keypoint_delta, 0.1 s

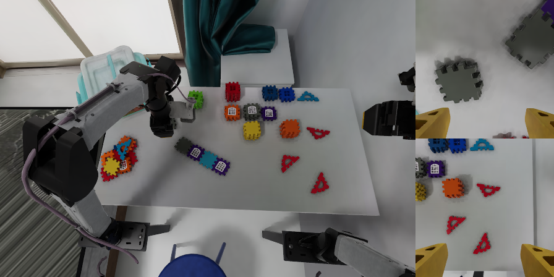R 360 420 198, 0 90 43, 100 2 -5, 59. L -159 636 306, 0 100 1, 8 1 -100, 60. Camera 719, -4 93 36, 100 4 0

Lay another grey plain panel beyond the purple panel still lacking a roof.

R500500500495500500504500500 L489514525521499497481501498
